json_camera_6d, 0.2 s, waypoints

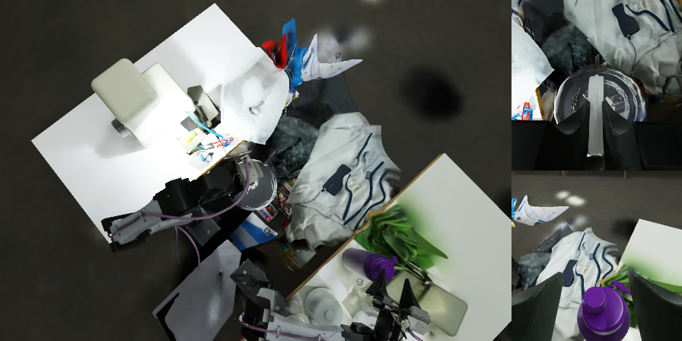R 372 287 842, 40 -89 22, 92 40 -4, 65. L -13 18 923, 77 -26 58, 41 90 -14, 10. Camera 1256, 0 -17 -99
{"right": {"position": [0.372, 0.287, 0.842], "rotation": [0.058, -0.219, -0.974, 0.916, 0.400, -0.036], "gripper": 0.065}, "left": {"position": [-0.013, 0.018, 0.923], "rotation": [0.485, -0.350, -0.802, 0.412, 0.900, -0.144], "gripper": 0.010}}

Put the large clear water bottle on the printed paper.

{"right": {"position": [0.372, 0.287, 0.842], "rotation": [0.056, -0.220, -0.974, 0.916, 0.399, -0.038], "gripper": 0.066}, "left": {"position": [0.000, 0.046, 0.916], "rotation": [0.424, -0.274, -0.863, 0.296, 0.943, -0.154], "gripper": 0.000}}
